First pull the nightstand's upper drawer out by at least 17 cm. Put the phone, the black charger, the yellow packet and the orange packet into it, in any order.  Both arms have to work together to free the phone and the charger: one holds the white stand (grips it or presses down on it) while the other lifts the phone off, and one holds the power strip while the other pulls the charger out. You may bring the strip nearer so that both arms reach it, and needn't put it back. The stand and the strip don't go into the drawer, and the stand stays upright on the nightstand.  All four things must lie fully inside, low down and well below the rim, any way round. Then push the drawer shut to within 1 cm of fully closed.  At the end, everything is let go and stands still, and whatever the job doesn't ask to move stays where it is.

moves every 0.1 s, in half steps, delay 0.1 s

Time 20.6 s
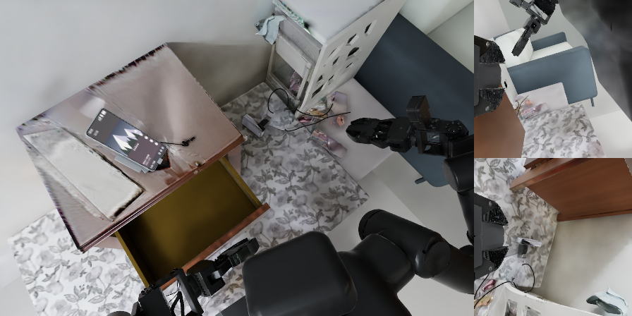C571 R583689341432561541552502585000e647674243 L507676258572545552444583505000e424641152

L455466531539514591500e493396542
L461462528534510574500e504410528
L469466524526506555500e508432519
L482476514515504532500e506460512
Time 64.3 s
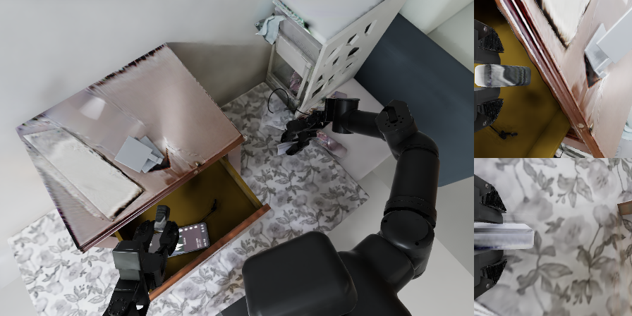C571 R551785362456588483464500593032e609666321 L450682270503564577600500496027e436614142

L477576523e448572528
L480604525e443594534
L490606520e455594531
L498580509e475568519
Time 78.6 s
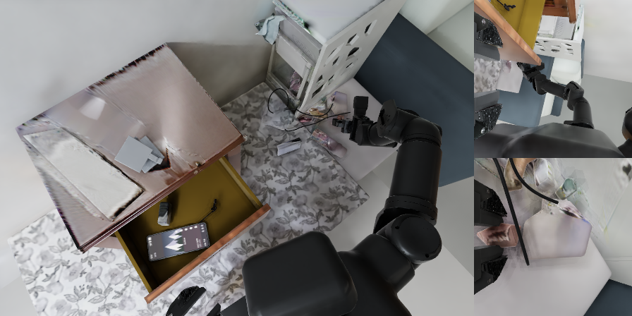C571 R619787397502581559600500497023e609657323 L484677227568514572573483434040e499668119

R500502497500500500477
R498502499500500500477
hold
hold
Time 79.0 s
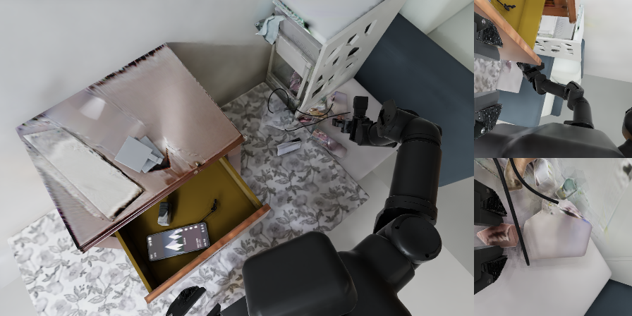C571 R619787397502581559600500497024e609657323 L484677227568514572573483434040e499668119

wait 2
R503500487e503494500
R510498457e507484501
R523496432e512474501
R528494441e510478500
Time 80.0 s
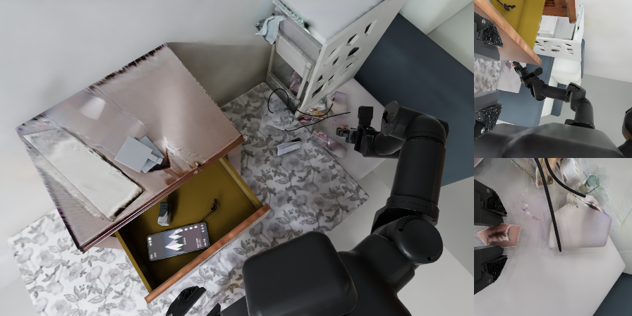C571 R622787386502581558600500497024e611653323 L484677227568514572573483434040e499668119

R502494507
R502494507
R502494507
R502496504
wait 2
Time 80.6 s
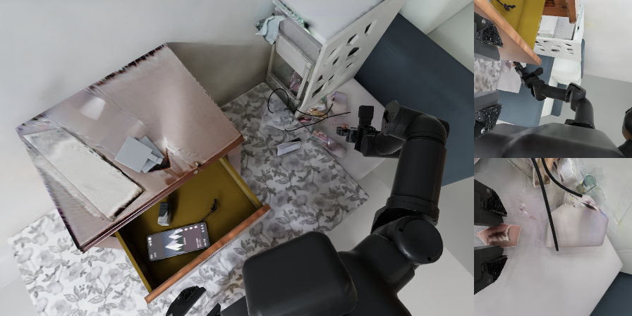C571 R622786386502581559600500497024e611653323 L484677227568514572573483434040e499668119

hold
R498494499e502492501
R496476489500498500490e503474502
R497458475e506452505
R499446462e510438503
R501444453e514436498
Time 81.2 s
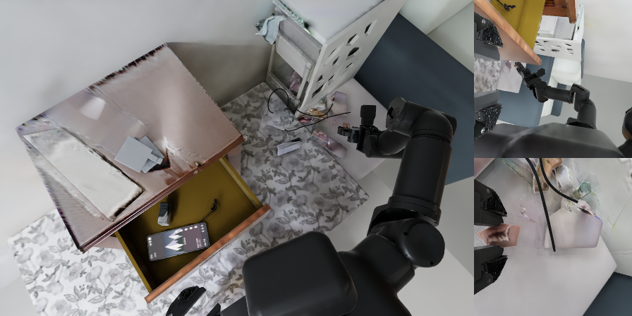C571 R621780384501581559600500498024e612647324 L484677227568514572573483434040e499668119

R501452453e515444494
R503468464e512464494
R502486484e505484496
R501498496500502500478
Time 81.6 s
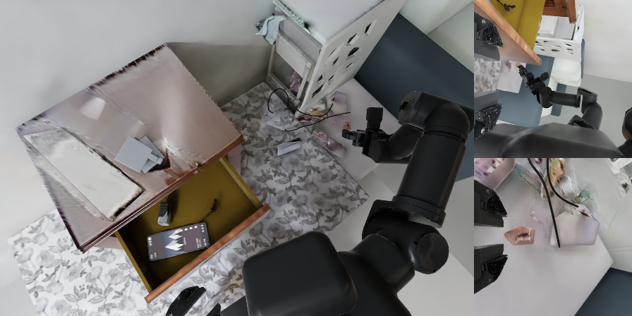C571 R622772376501581559600500498015e614638323 L484677227568514572573483434040e499668119

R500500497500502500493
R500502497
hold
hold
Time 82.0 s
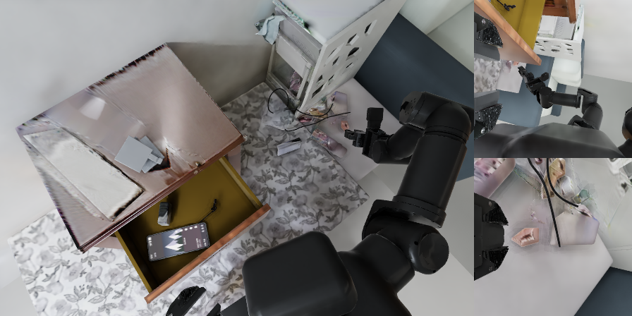C571 R622771376502581559600500497000e614637323 L484677227568514572573483434040e499668119

hold
R500500500500500500540
R500500500500500500540
R500500500500500500540
R500500500500500500523
R500500500500500500511
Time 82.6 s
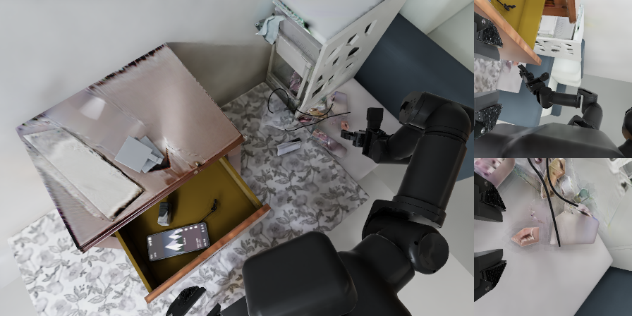C571 R622771376502581559600500497040e614637323 L484677227568514572573483434040e499668119

R500500500500500500505
hold
hold
hold
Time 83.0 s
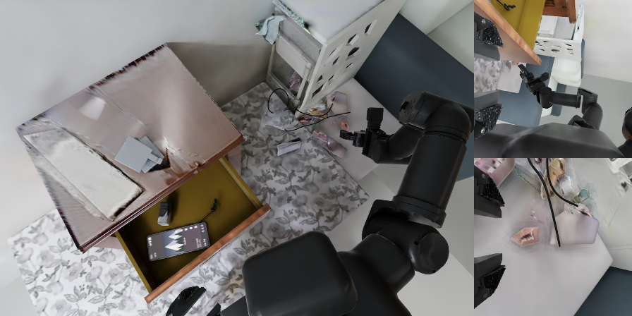C571 R622771376502581559600500497047e614638323 L484677227568514572573483434040e499668119

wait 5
R501504506e497504500
R502514520500494500500e492516504
R501526538501488498500e487532507
R501536551501484496500e482546507
R498544554501482498500e482558504
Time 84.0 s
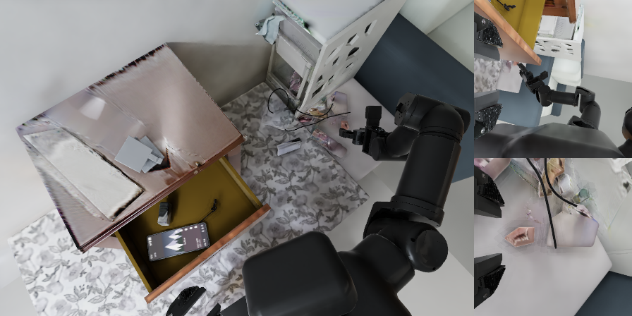C571 R622776382499581559600499503047e612644324 L484677227568514572573483434040e499668119

R498548552500482500500e484564501
R502550540500486500500e488566496
R503544532500488500500e491560493
R503534522500492500500e495548491
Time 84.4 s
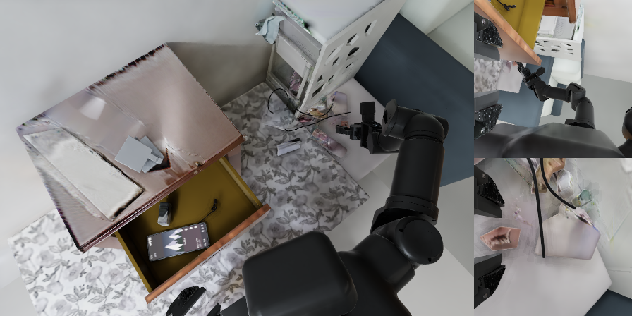C571 R622785390493581558599500513047e610654324 L484677227568514572573483434040e499668119

R502520514e498530493
R499508504e500512497
hold
hold
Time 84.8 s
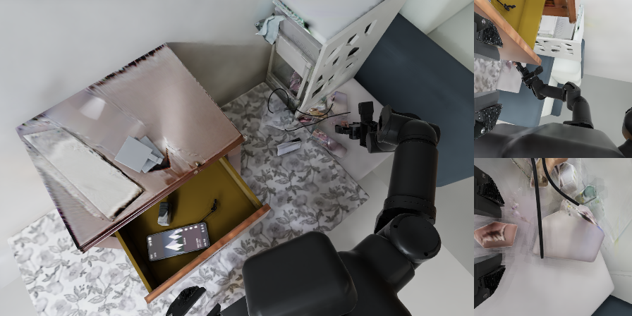C571 R623788392492581558599499515047e610659322 L484677227568514572573483434040e499668119

hold
hold
R497500500499498502460
R497500500499498502460
R500500500500500500460
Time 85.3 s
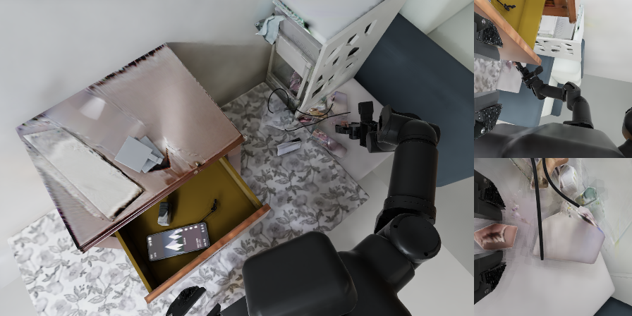C571 R622788392490581558599500516032e610659322 L484677227568514572573483434040e499668119

R501502496500500500476
R501504496500500500477
R501504496498500499477
R501502496498500499477
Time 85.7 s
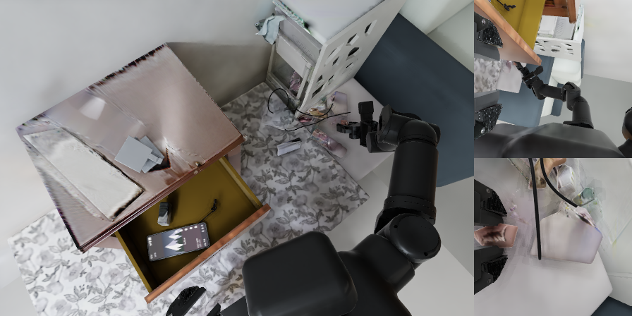C571 R622788393491580559599500516023e610659322 L484677227568514572573483434040e499668119

hold
hold
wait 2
R484496501498496506490e504494501
R444476507492486519490e516478499
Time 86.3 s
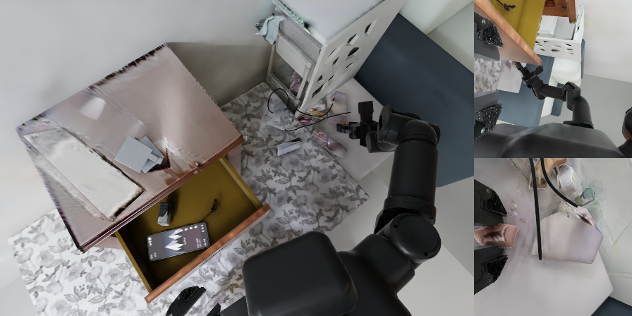C571 R622788392490581558599500517023e610658322 L484677227568514572573483434040e499668119

R393444513489476537490e527456498
R360402521489470550490e538442494
R356374512491466554490e547440486
R370362498491466554490e549448480
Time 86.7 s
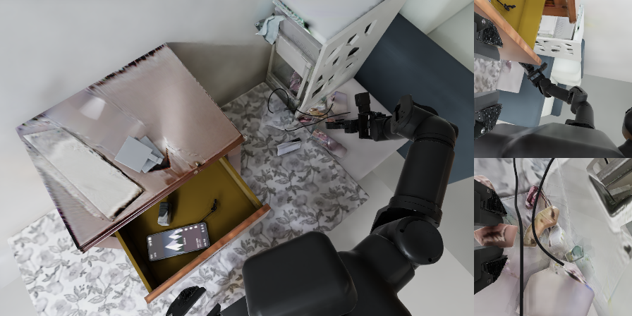C571 R600777390458580543589529534023e616651321 L484677227568514572573483434040e499668119

R393366488490468548490e546460477
R424384487493476538490e537472478
R457420500500488523490e525484484
R482464507501496508490e511494493
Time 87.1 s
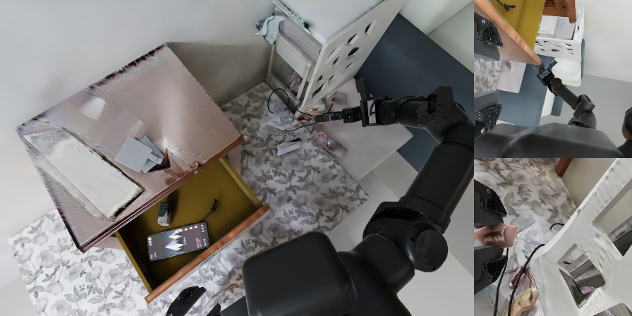C571 R581754385428565525568556548023e624644317 L484677227568514572573483434040e499668119

R495488506
R497492510
R500492510
R500494510
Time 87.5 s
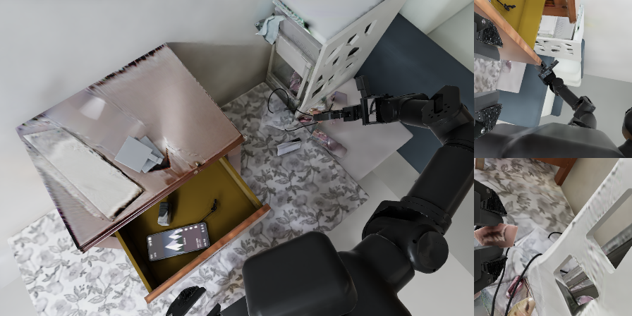C571 R579752384427564523566558548023e625643316 L484677227568514572573483434040e499668119

R500494510
R501496508
R501496506
hold
hold
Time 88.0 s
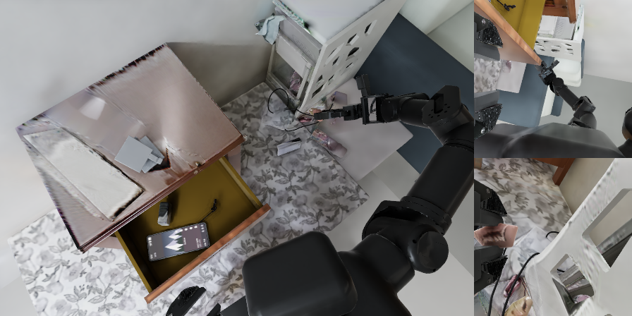C571 R579751385427564524566557549023e625643316 L484677227568514572573483434040e499668119

hold
R476494492499496504490e500500500
R414474464493484512490e496496502
R336442424486468525490e492488507
R276394387484450533490e488482509
R254352347489432534490e487476510
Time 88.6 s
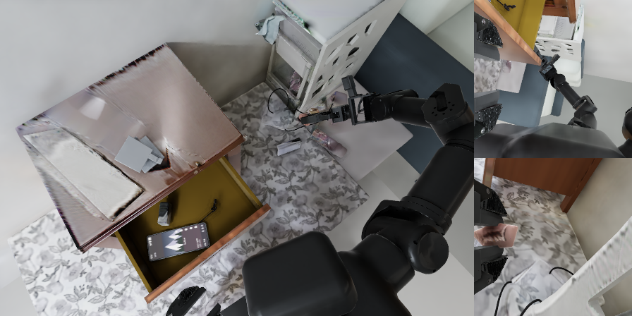C571 R558744374418556507551567554023e624641317 L484677227568514572573483434040e499668119

R348396402496456522490e491482505
R369380385501452518490e491480505
R369350323509428515490e493472502
R399374376509448515490e492478504
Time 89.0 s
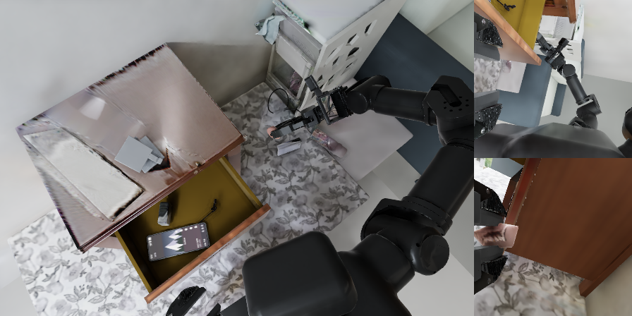C571 R524720347415544471516574565023e622637318 L484677227568514572573483434040e499668119

R435386381515448509490e493478502
R464392348529434502490e494474501
R467372343540428503490e496466499
R499412383544442499490e497470498
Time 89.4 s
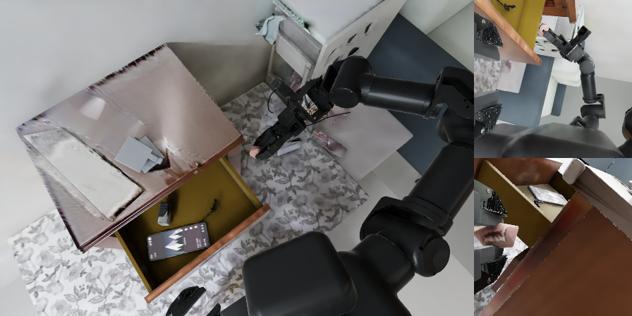C571 R511693315436550441476560577023e621631319 L484677227568514572573483434040e499668119

R512444423537458498490e500478497
R510468457523476500490e500486497
R503488482510492500490e501494498
R502500497
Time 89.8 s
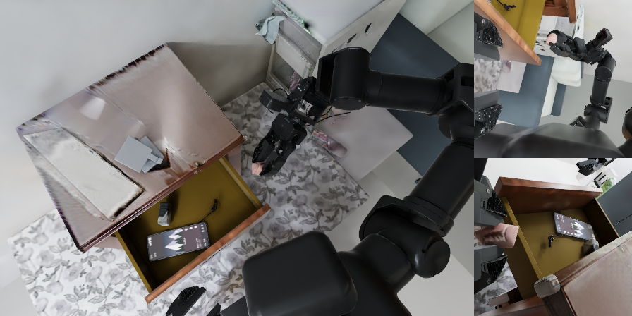C571 R513685305448561440461546580023e621628318 L484677227568514572573483434040e499668119

hold
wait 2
R486502492508494499490e484490508
R452502470531482499490e449472524
R417500438555466504490e411458537
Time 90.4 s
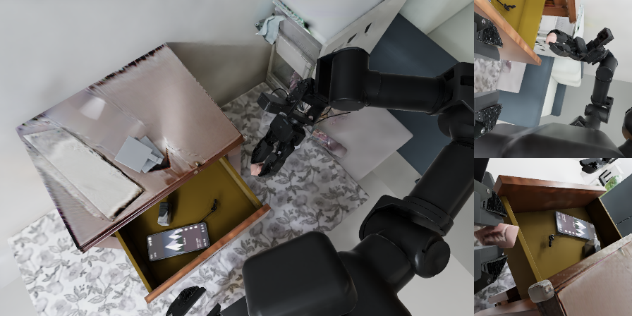C571 R510686304450565443459540582023e618626319 L484677227568514572573483434040e499668119

R398492406563456513490e388456537
R405486394554456519490e390466528
R440486418533468516490e421482517
R477494462512486507490e467494507
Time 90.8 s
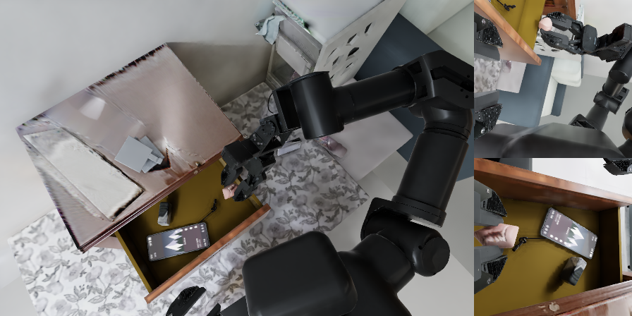C571 R492684287456580460436504577023e599619325 L484677227568514572573483434040e499668119

R496500492
hold
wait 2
R496548505e492518507
R496632505e485556516
